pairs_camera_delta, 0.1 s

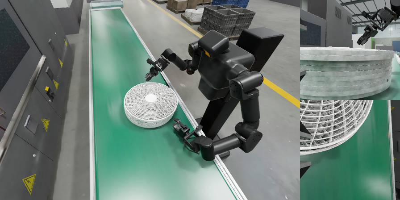R -29 -207 1303, -68 59 43, -18 -71 68, 35. L 182 165 1013, -58 -58 56, 1 69 72, 61. Camera 973, 0 -69 -72

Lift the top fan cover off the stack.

R: position x=+1 y=+2 z=-1 rotation rx=-0.1 ry=+0.0 rz=-0.1 grip=-1 | L: position x=+1 y=-1 z=+1 rotation rx=+0.0 ry=+0.2 rz=+0.1 grip=-1
